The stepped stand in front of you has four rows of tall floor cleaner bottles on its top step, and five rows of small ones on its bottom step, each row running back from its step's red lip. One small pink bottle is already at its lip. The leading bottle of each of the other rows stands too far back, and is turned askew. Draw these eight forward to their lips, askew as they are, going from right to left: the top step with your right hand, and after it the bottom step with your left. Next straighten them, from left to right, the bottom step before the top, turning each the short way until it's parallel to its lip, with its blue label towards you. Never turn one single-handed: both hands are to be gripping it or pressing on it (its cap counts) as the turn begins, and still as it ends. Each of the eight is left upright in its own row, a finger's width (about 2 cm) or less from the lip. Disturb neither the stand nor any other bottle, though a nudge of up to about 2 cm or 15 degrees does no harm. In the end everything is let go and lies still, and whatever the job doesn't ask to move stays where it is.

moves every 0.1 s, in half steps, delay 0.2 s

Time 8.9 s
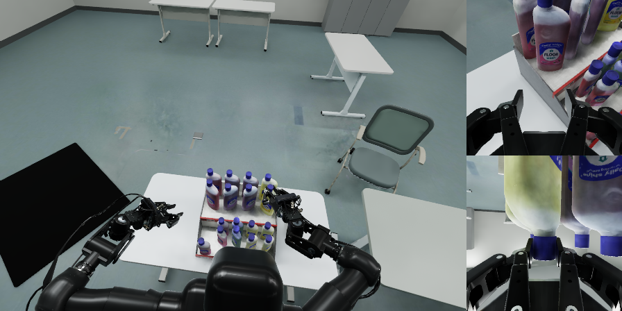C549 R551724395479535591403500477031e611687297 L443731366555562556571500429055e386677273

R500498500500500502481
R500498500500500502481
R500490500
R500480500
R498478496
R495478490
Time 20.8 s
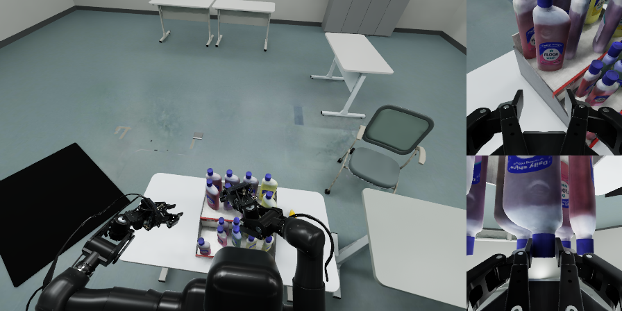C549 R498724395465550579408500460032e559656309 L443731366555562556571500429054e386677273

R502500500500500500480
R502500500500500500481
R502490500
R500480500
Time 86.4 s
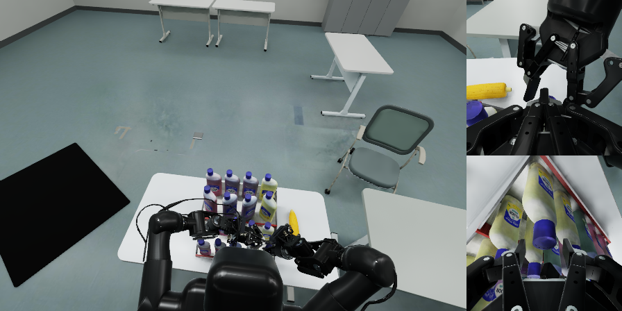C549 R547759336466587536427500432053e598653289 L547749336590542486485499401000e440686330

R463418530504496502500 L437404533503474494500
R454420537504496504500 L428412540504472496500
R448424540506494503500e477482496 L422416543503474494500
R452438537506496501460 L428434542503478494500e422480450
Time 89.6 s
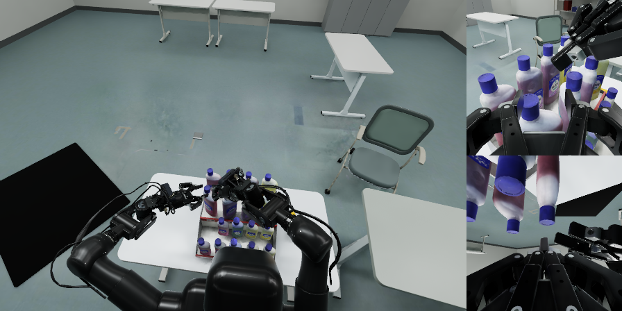C549 R482708384441561553433500425000e562652306 L474714383582527551553501415054e395675298

R491506507 L491508511500496500500
R491506507502500502500 L495502511
R489506507 L493502513
R491508507500500502500 L495502511
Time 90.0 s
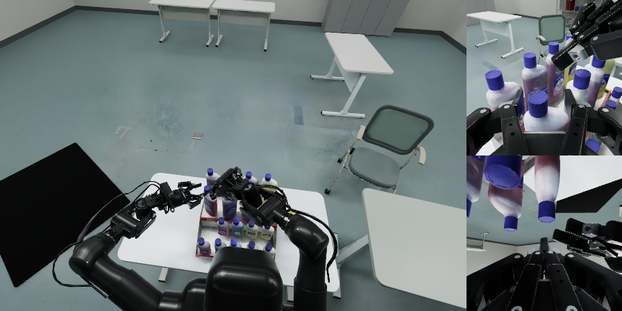C549 R479708386440558554433500425000e561654308 L472716385581527552554500416054e395676300

R496506502e505512510 L499500506
R500506500e507510507
R504506500
R504506500
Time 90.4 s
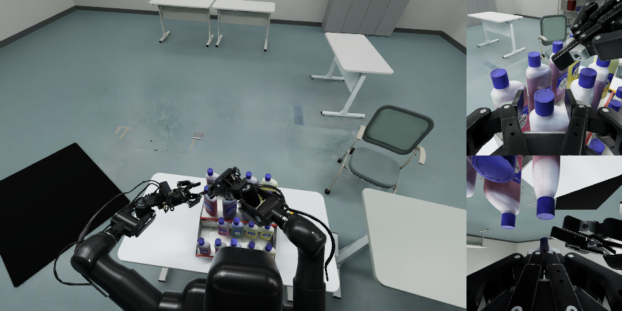C549 R478708387438557555433500425000e560656309 L471716387581527553555500416054e395677300

R504504500
R504504500
R502504500
hold
hold
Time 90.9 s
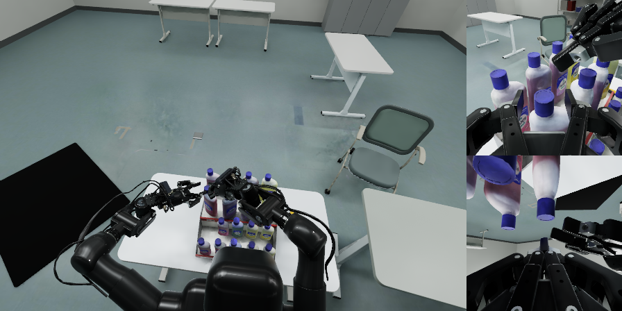C549 R478709387439557555433500425000e560656309 L471716387581527553554500416054e396677301

hold
R492514505 L509512505
R485526512 L517526510
R481532514 L521536512
R483530514 L519538512
R487524509 L515530508
R488520505 L511522505
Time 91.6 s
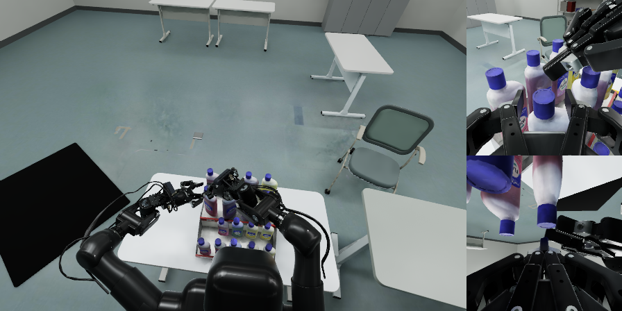C549 R476713389439557555433500426000e558659311 L475720389581526553554501416054e397678304

R492514503e505522513 L504510504498498500460
R496512500e511520513 L500506502500498500460
R500512500 L498504498500500500469
R502512500 L500504498500500500482
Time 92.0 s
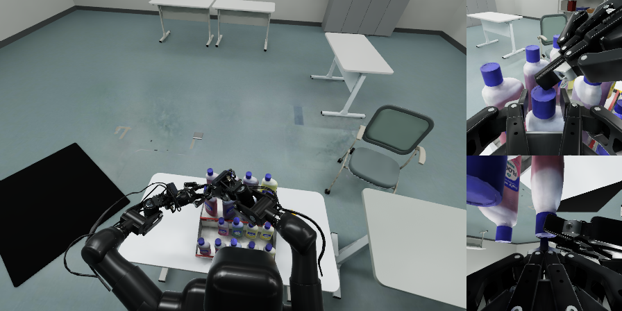C549 R474717390439558555434501425000e557663314 L476723390581526553555501416036e399680307

R500504498 L500492498498500500482
R500502498 L500482498498500500482
R500498496500496498500 L498482498500492500490
R499494494500492498500 L498482498504484498490
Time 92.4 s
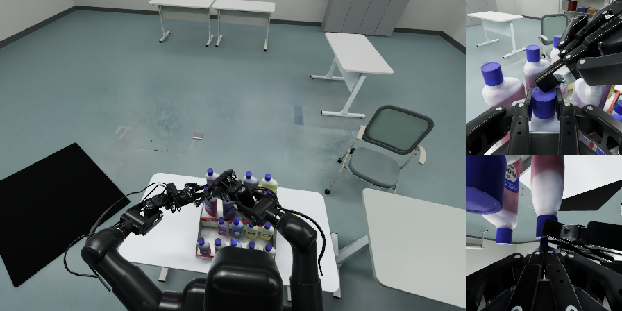C549 R474718390439557555433500426000e558664314 L476723390580527553555500417030e399679306

R499494494500490500500e513510507 L498482496504476498490
R499496494500488500500e515514508 L497484494504470500490
R497500492498488502500 L499486490504468500490
R497500492498488502500 L499486490502468498490
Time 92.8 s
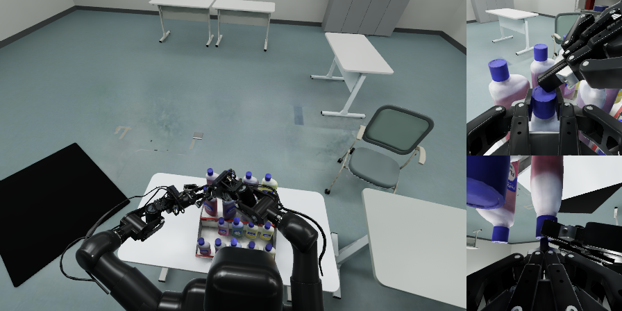C549 R474718389436558551438501421000e559665315 L475723390572528564566500425030e397678303

R497498492500486500500 L499484490502468498490
R500498496500488500500 L501484492504468498490
R497498494500488500500 L505484491504470498490e510506517
R497502492500486500500 L509486489504470498490e517506528
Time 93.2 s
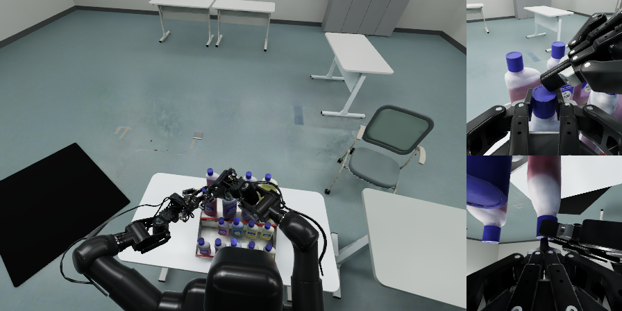C549 R473717387431558544446500416000e560667316 L473723388553528580583500445030e396677302

R497504492498488500500 L507492487502474498490
R497504494498490500500 L511492489502480498490
R498504496e507514507 L512494495504490498490
R500506498e511514507 L512490499506498503490e561436522
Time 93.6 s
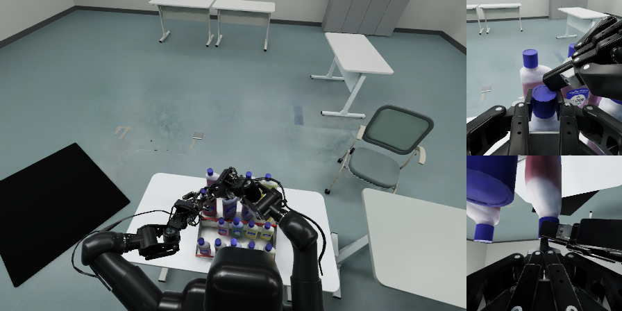C549 R472717386428558538454500411000e560668316 L472723387534528590594499465030e401676307

R500508498 L516496498505504506490
R500508500 L508504499
R500508498 L506504499
R500506496 L506504497
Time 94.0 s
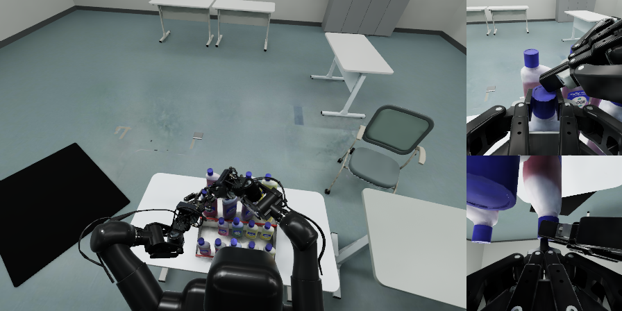C549 R472718386427557537455500411000e561670317 L473723387531526591595500468030e410666311

R500506496 L504504498
R498508496 L504504498
R498508496 L504504498
R498506496 L504504498
R500506496 L504504496
R499508494 L506504495
R499496494 L506502495498502500525
R500484496 L504502496498502500525
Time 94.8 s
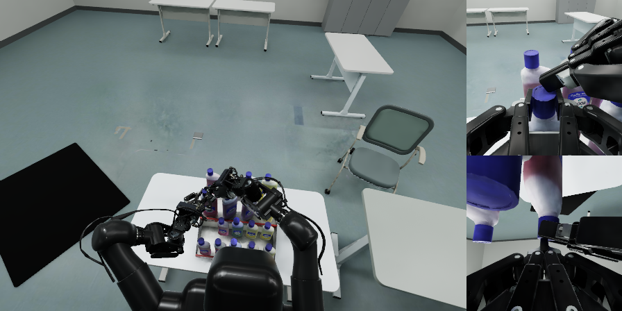C549 R473718386427557537455500411000e561670317 L473723387531526592595500468030e411665312

R508472497498500496500 L498486486496506502519
R514462502497502494500 L490470479492508503505
R534450502497504490500 L491452473486512503500
R550446501494506485500 L499442470485516506500
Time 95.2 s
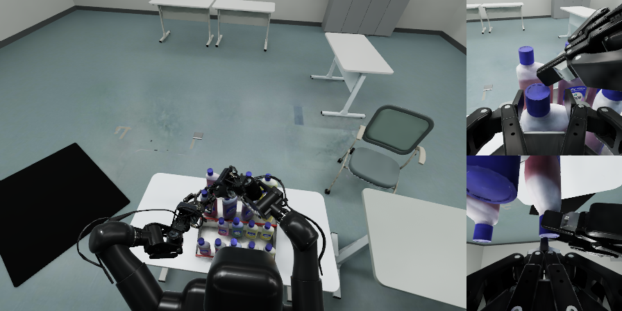C549 R474716385428560535455499411000e561668316 L474723384534530589593501464053e409664309

R564454497494506485500 L522444482488514503500
R568468493494506485500e525476485 L541456492490512503500
R558480494495504487500e521484490 L544476495492512505500
R545488489493504491500 L550490499494510505500
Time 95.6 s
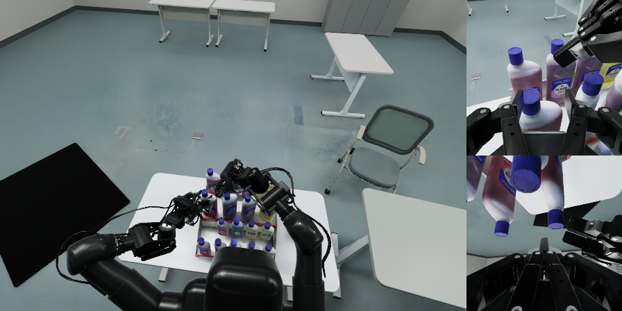C549 R485709384437570534452500412000e562661313 L477716379541542581589500454054e403660298

R545498491495504488500 L554500500494506505500
R543500491495502490500 L552504498494506505500
R531498493495502492500 L540506498496504504500
R523500493497502494500 L530506499
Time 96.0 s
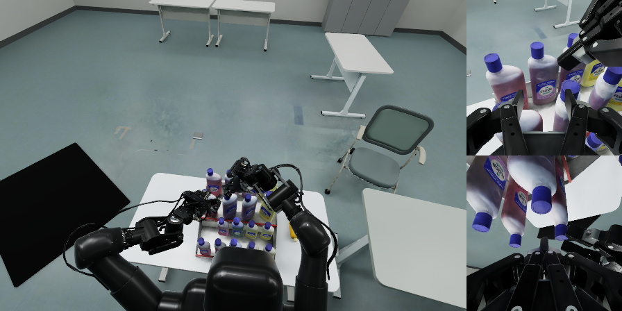C549 R495708382445577532450500414000e565659311 L487714378545547576586500449054e409656301

R515500494500502496500 L526508499498502500500
R513502495500502496500 L522508500e531482507
R510500495 L518506500e531480505
R508498497498502498500 L518498500500502502500
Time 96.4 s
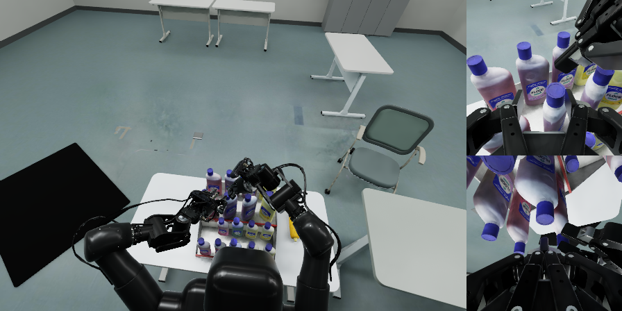C549 R500709381449580531448500414000e567657310 L492715378545549574585500448054e414654304

R508498497 L516498500
R508498497500500498500 L516500500
R508500497500500496500 L516502500
R504498498 L508502499
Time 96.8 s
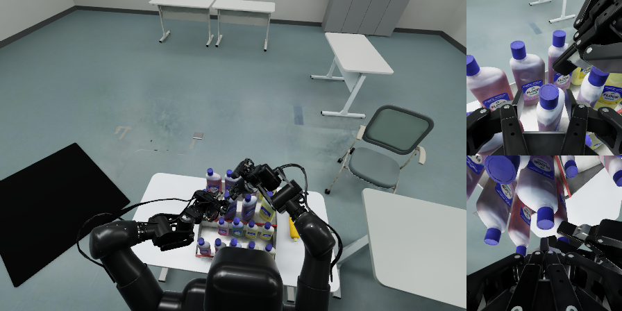C549 R502710380450581530448500415000e567657309 L496716378546550574585500447054e419652305

Le510492497
Le508492495
hold
hold
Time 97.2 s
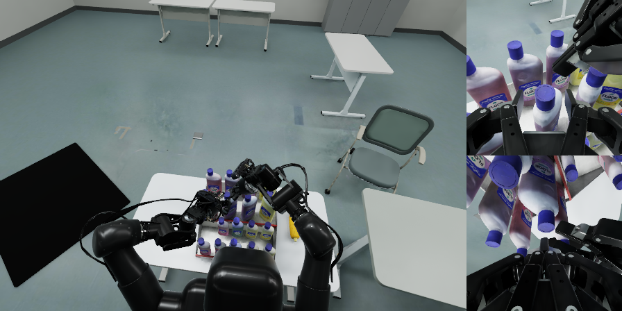C549 R503710379452582530447500415000e567656309 L497717378545550574585500448054e421651306

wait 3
R490514505 L505514508
R483526510 L510528517
R479532510 L510538519
R479530510 L510538517
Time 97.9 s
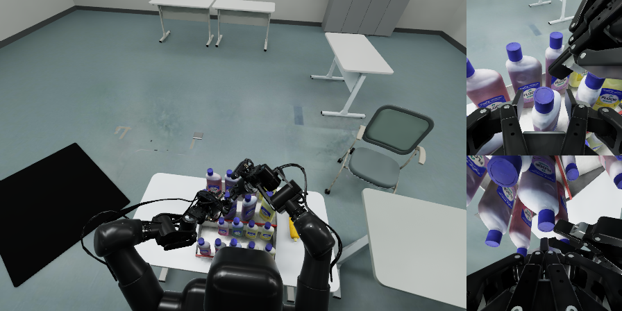C549 R502711380452582530447501415000e566657310 L498717379546549574585500447054e422651307

R483524508 L505530512
R488520505 L503522506e521498510
R494514503 L500510504498500502460e516494502
R496512502 L502502502500500502460
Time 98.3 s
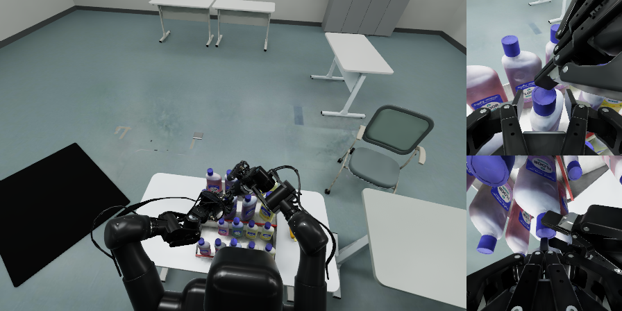C549 R498717382452582530448501415000e564660312 L500723382546550574585500447054e426653311

R498512500 L502498502500500500469
R498514498 L500500502500500500482
R498506498 L500488502500500500482
R500502498 L500478500500500500482
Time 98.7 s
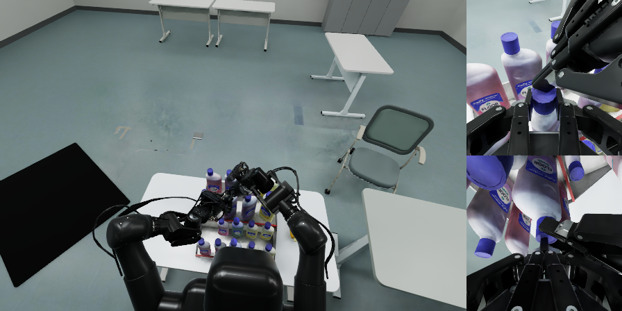C549 R498719382452582531447501415000e564661313 L500724382545550574585500448030e428652311

L502480502
R502500502500508500500 L505480506504508498490
R502496502500516500500 L505480506504516498490
R502498500498522498500 L501480510504524496490
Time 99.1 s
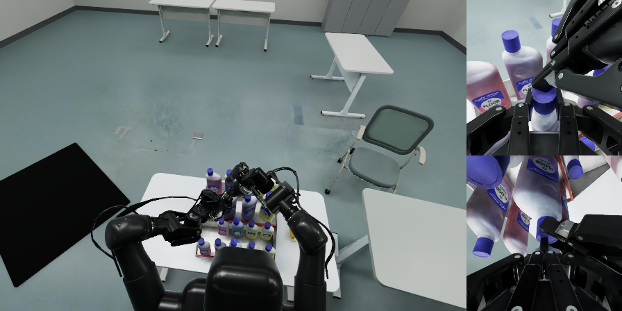C549 R497718382451582531447500415000e564661312 L499724381545553572584501446030e427652310

R500500500498528498500 L499482512504528496490
R500502500500530498500 L493486513504530496490
R500504498500528498500e484474484 L493486513504530496490
R500504498500528500500e476472482 L494486515502528496490
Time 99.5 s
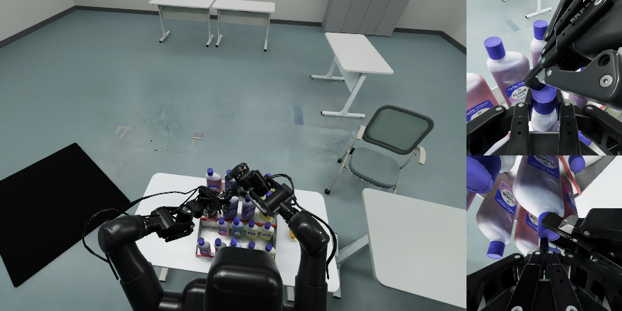C549 R498718383458582539432500427000e564659311 L501723381559552561572500430030e422654310

R500502500502530498500 L496486515504528498490
R500504498500530496500 L496486515504530498490
R498506498500528496500 L495488513502530496490
R498506498500524498500 L496490515504526498490
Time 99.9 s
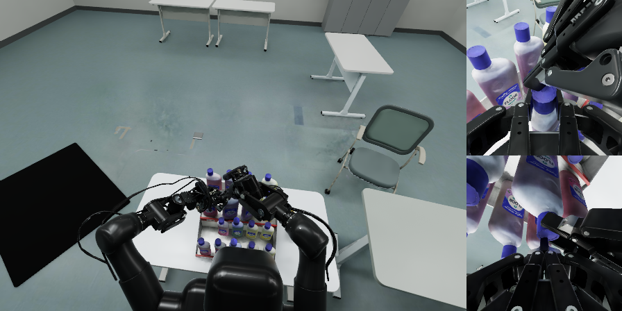C549 R498717384467582548417499445000e560655308 L500723381573552545553500415030e419657311

R500506498500522498500 L499490512504522498490
R500508498500512498500 L501494512504512498490
R500512496 L503500510
R500514496 L505504506e488518505
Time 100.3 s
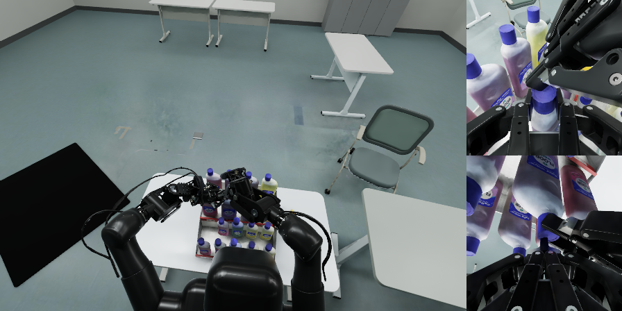C549 R498718384476582553408499460000e556653307 L499723381580552531536499407030e419661314

R502514498 L504504504e487520505
R502510498e489496495 L498502504
R502508498e489496495 L496500504
R502508496
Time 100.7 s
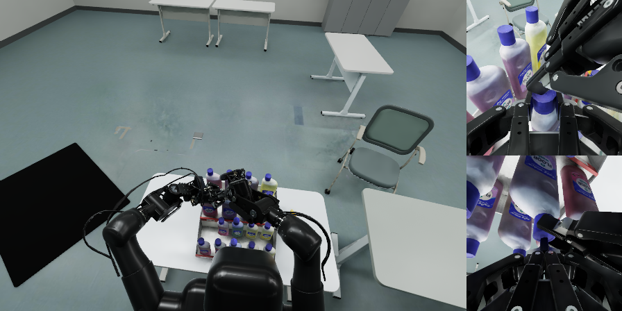C549 R498719384477581553408499461000e555653307 L500724382581551530535500406030e419663316

R502508496
R502508496
R502508496
R502508496
R502508496
R502498496 L498500502500498500525
R502486496 L498498502500498500525
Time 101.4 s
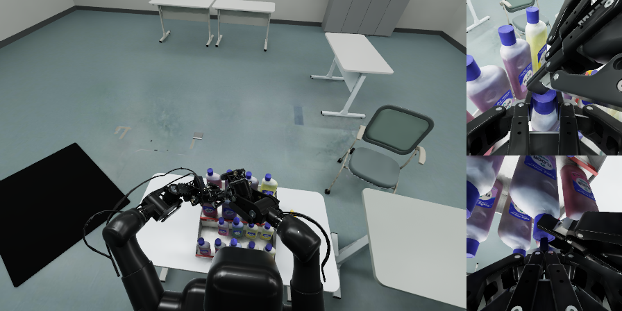C549 R498719384477581553408499461000e554652306 L500724382581551530535500406030e418664316

R515484492504494502500 L491482495498494502519
R527482493513490505500 L484468486496490504505
R551482484517486510500 L488450483499484506500
R564480481522482514500 L494444481497478508500e477468454
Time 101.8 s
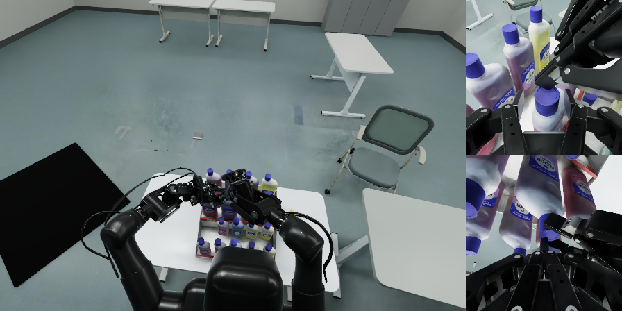C549 R500717383475581554409500458000e558651304 L498722382579552533539500408053e417662314

R547486489513490509500 L500458484498488504500e483482472
R547488491513492511500 L515466486498488504460
R557488492522484514500 L527470485493478509460
R557494492513490513500 L532470480497486508460
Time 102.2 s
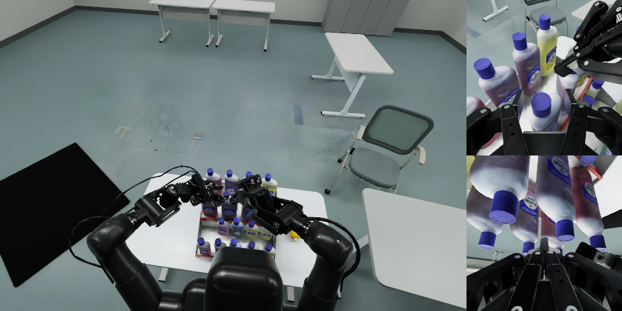C549 R509715380464572560414501448000e574648299 L497714380572556542550500414048e414657307

R556496496514492515540 L546480483497486510477
R560494498522486518540 L559486486493476511492
R550502499514492515540 L552490480497488508500
R532504499509496513525 L543500485497492508500
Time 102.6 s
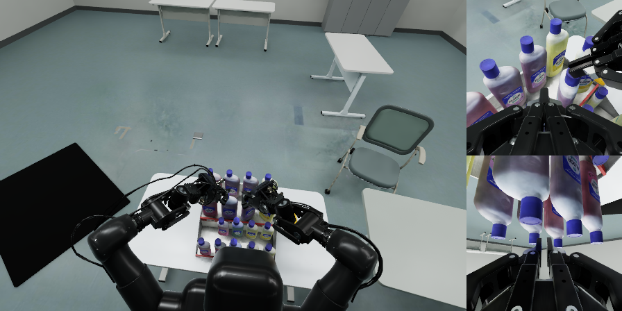C549 R519713379452559565421501439019e589650295 L503708379561561550564499423000e419651305

R520502498513494513512 L539504492493486509500
R524508499511494511500 L545502489495488509500
R518506500509494509500 L537504492497490508500
R512504501507498507500 L523504493499496506500
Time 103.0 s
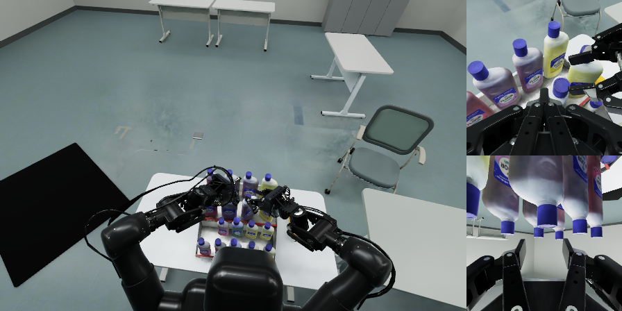C549 R526714378443548567424500435053e598655292 L512707377553566554572499431000e429647306

R504504498507498507500 L519504494498496504500
R497506494507498505500 L516506496496492504500
R495508494505498506500 L519506494498494504500
R495506494505498506500 L517508494498494504500e521500506
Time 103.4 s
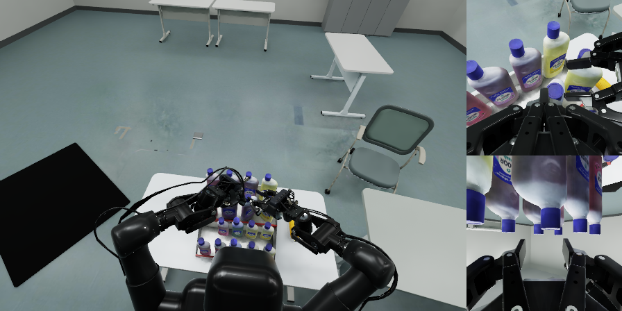C549 R527715378439541568426500433053e602659291 L516708376548568555576499435000e436645306

R498506496507498505500 L517508494496494504500
R496504496507498505500 L516510496496494502500
R498504498505500506500 L512508497
L506506495
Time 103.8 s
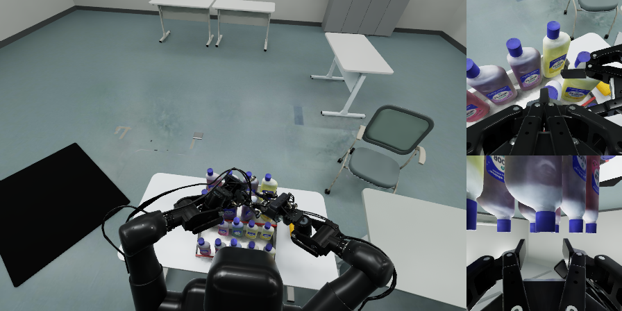C549 R526716376436536568427500431053e602660292 L519708376543570557580500440000e440644307

L502504496
L502504496
L502504496
L502504496
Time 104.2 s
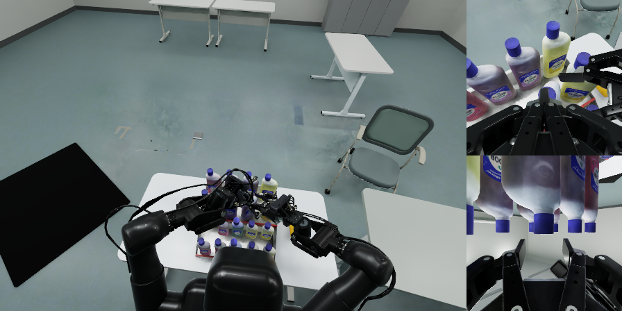C549 R526716376436534568427500431053e603662293 L520709376543570557580500440000e442645307

L502504498
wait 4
R493514507 L505516508
R485528514 L512530515
R481536514 L512534519
R481534514 L510532519
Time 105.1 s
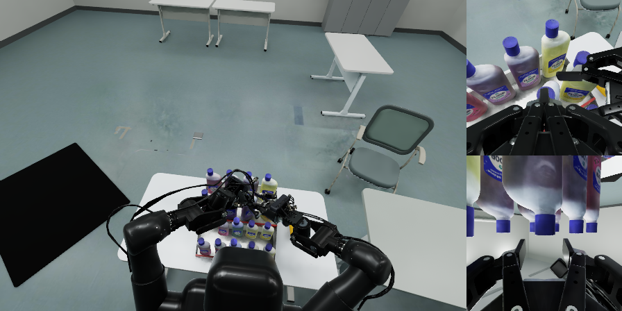C549 R525718377436534569427500432053e602662294 L521711376543570557580500440000e443645308

R487524511 L507526513
R491516507 L505522510
R494508505500498500460 L503516506
R496504502500498498460 L500512504
